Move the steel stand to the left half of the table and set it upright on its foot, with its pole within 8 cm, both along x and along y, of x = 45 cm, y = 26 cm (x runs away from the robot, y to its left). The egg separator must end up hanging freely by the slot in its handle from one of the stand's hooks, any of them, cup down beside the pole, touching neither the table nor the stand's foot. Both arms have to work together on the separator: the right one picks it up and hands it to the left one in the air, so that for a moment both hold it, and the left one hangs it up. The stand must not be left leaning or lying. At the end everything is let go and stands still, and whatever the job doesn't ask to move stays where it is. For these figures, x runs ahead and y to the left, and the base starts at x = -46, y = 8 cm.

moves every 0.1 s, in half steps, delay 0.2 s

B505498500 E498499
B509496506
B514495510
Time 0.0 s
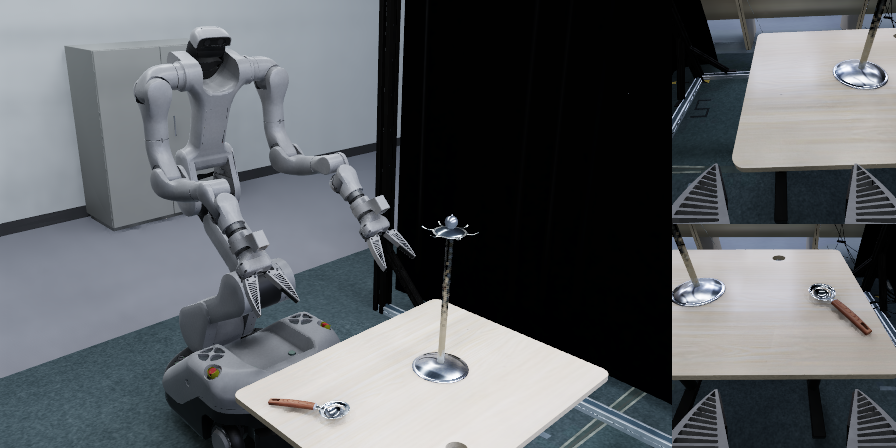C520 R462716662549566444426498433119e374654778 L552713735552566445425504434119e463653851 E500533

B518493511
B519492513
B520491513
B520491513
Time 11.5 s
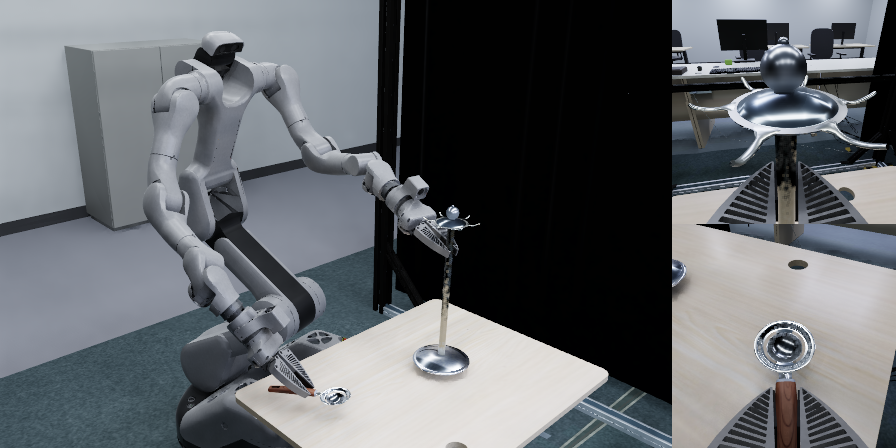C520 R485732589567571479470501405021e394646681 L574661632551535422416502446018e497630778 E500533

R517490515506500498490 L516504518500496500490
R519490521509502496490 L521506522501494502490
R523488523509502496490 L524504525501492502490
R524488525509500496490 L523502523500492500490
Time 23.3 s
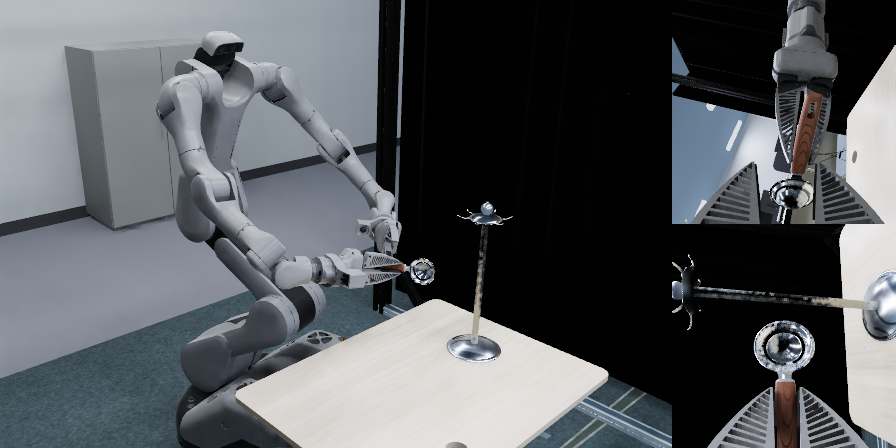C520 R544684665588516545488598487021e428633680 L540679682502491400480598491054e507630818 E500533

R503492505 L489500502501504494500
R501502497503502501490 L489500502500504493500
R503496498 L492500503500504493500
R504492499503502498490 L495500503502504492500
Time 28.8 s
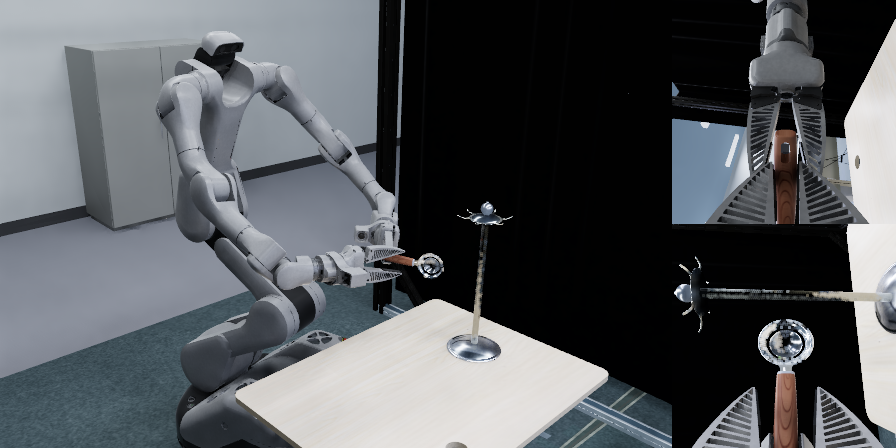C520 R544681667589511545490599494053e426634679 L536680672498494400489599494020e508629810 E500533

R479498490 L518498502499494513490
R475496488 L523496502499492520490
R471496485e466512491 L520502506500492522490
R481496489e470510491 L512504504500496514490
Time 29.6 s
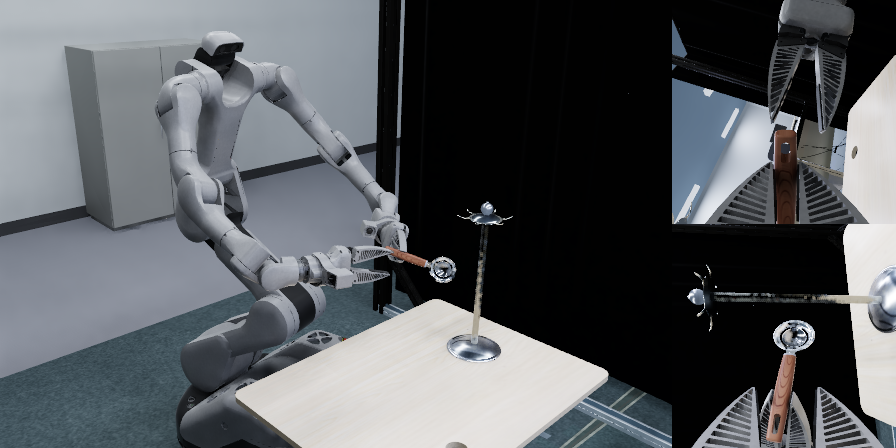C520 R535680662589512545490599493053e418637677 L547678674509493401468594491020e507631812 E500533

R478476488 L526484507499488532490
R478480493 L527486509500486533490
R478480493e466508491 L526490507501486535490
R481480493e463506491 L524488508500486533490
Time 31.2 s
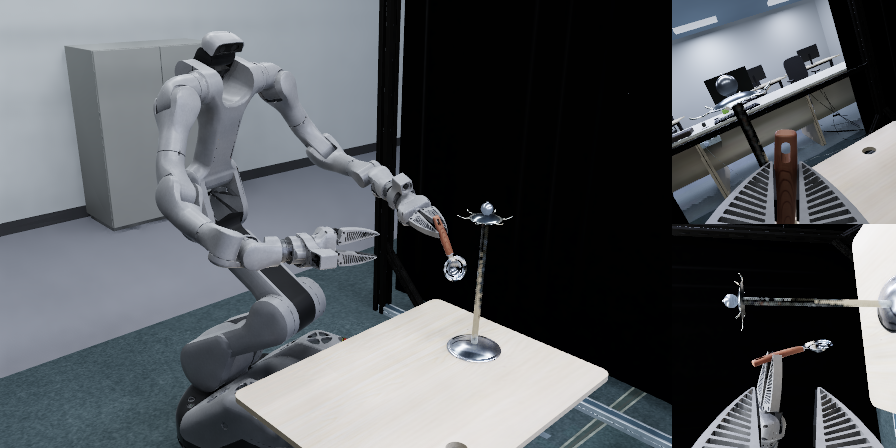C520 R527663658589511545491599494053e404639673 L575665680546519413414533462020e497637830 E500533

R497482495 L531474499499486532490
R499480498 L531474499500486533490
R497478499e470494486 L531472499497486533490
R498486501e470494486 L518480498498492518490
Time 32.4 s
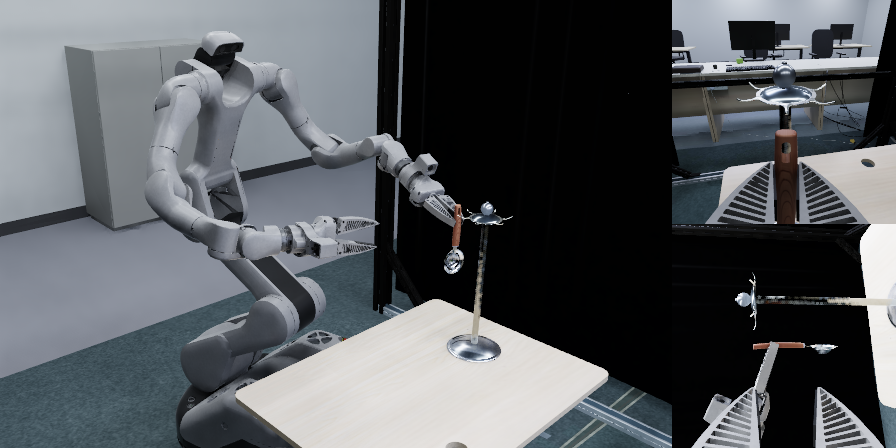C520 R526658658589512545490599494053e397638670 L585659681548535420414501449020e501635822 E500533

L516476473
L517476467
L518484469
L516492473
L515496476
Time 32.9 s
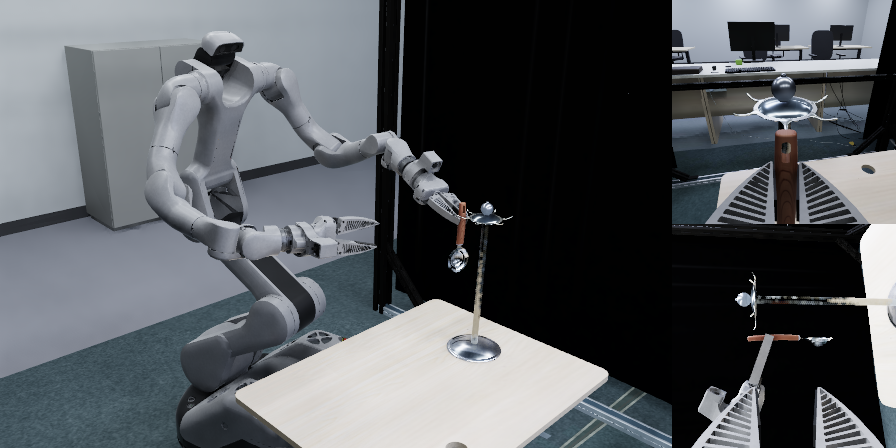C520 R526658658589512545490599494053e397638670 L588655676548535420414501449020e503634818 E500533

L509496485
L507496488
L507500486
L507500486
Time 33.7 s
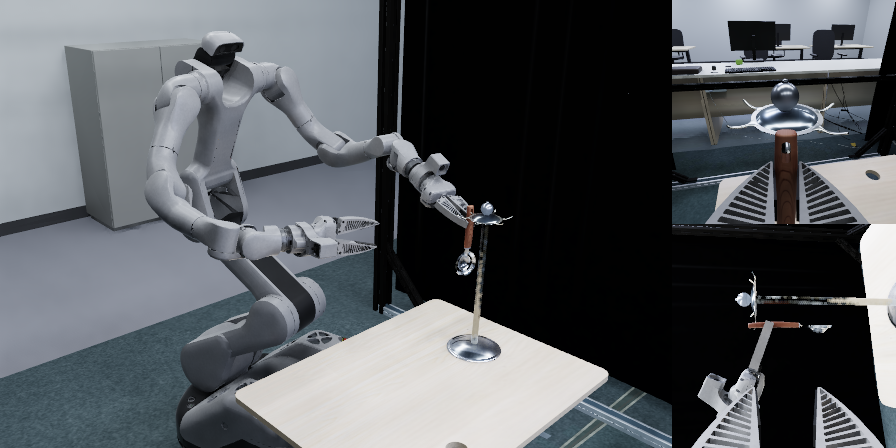C520 R526658658589512545490599494053e397638670 L592656670548535420414501448020e506631812 E500533

L501510497
L501508497
L499504498
hold
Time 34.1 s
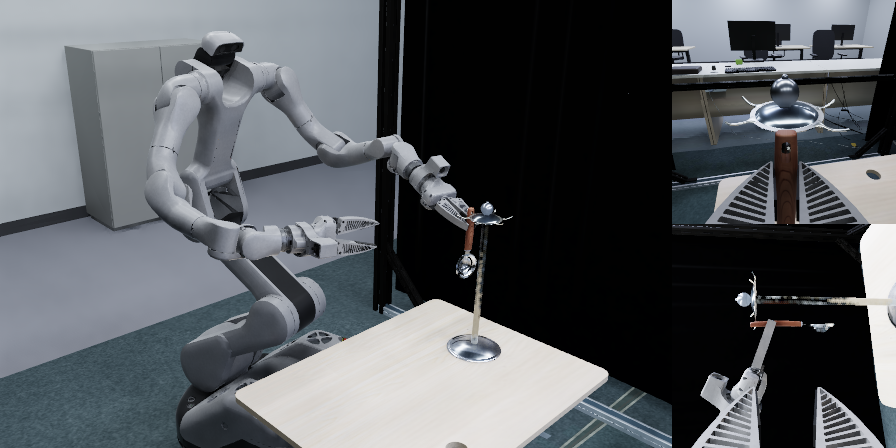C520 R526658658589512545490599494053e397638670 L592658670548535420414501448020e506631812 E500533

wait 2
L499500498502502499520
L499500498500502500520
L503500501500500500518
hold
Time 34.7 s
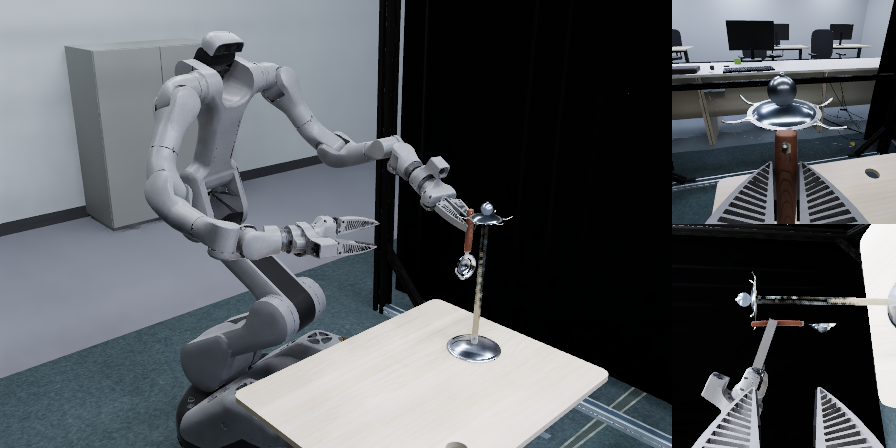C520 R526657658589512545490599494053e397638670 L591658669548535419414501449028e506631811 E500533

hold
hold
hold
L492488517500500500516
L481476534500500500516
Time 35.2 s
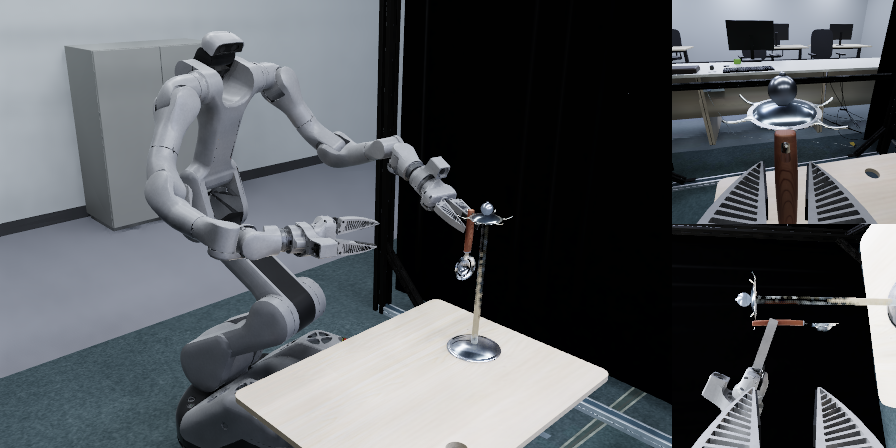C520 R526657658589512545490599494053e397638670 L592658669548535419414501449038e506632812 E500533

L468470550500500500509
L461468557
L456464565
L453462567
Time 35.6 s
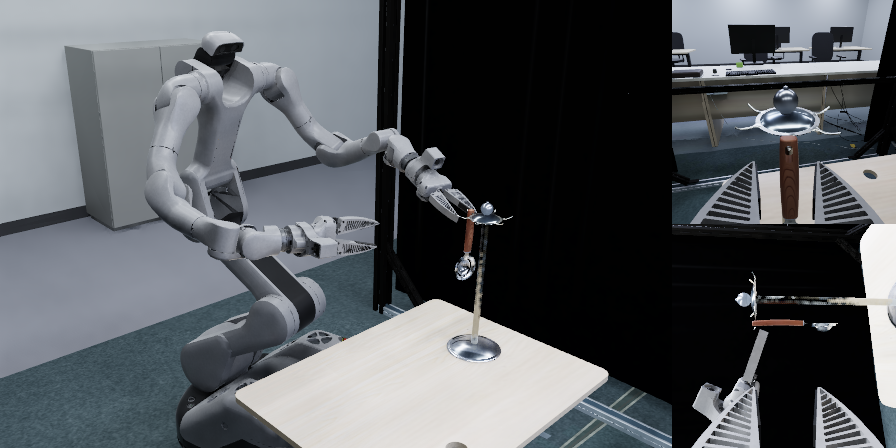C520 R526657658589512545490599494053e397638670 L588651677549534419414501449053e504633818 E500533

L469482540
L483502511
L494506502
L496502501
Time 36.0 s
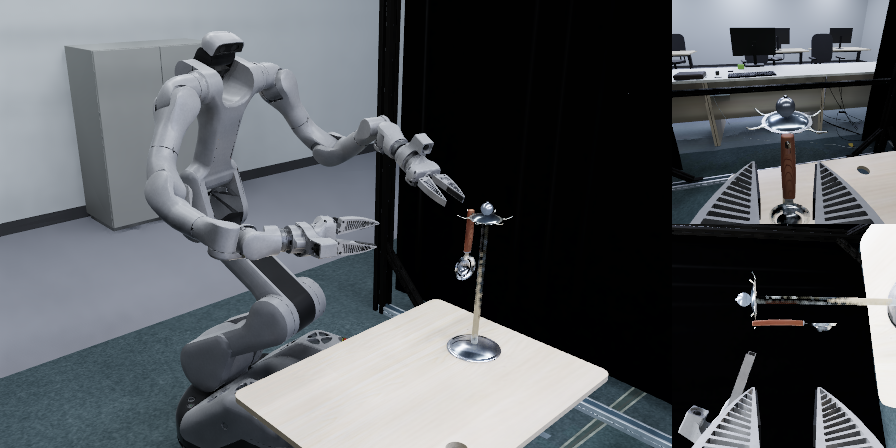C520 R526657658589512545490599494053e397638670 L582645687548535420414501449054e501635827 E500533

hold
hold
hold
hold
hold
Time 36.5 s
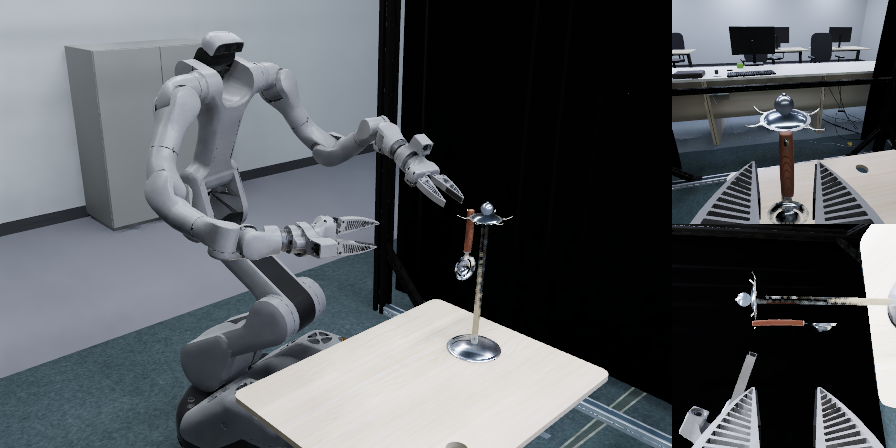C520 R526657658589512545490599494053e397638670 L582645687548535420414501449054e500635827 E500533

hold
hold
hold
hold
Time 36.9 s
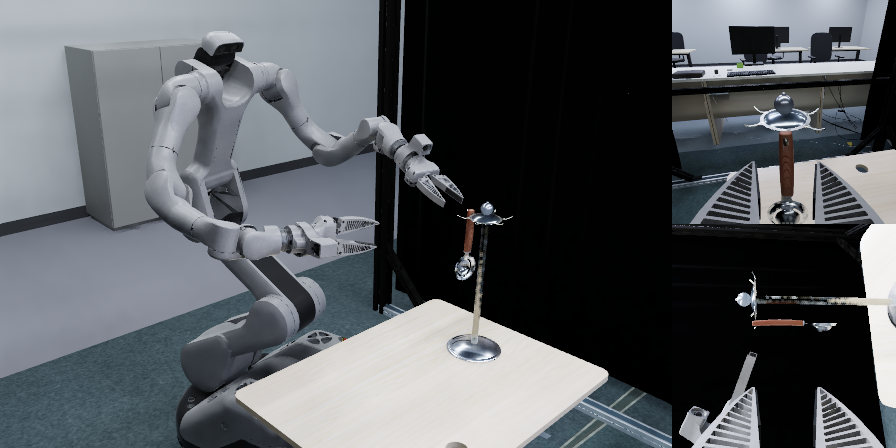C520 R526657658589512545490599494053e397638670 L582645687548535420414501449054e500635827 E500533

hold
hold
hold
hold
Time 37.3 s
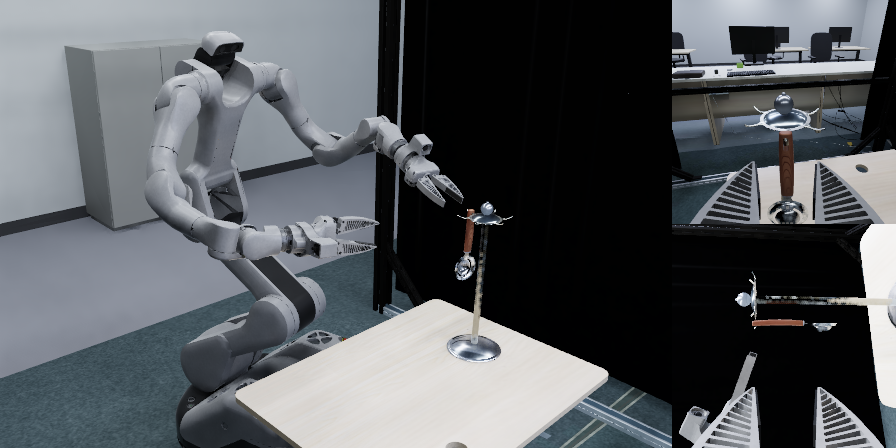C520 R526657658589512545490599494053e397638670 L582645687548535420414501449054e500635827 E500533

hold
hold
hold
hold
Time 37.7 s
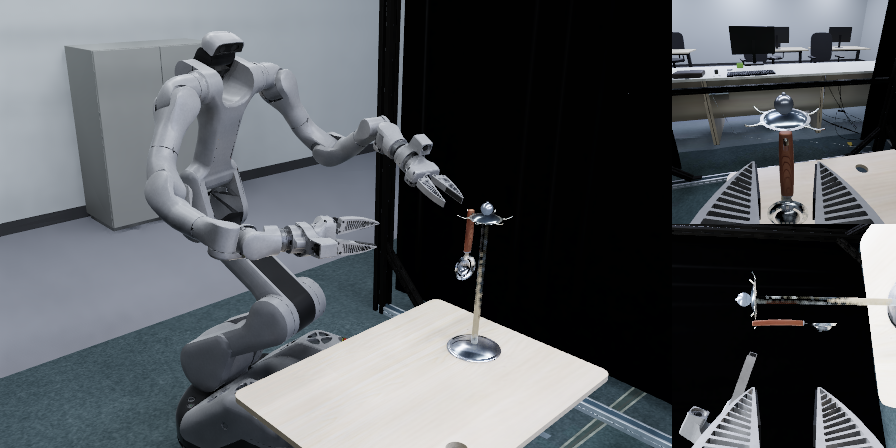C520 R526657658589512545490599494053e397638670 L582645687548535420414501449054e500635827 E500533

done
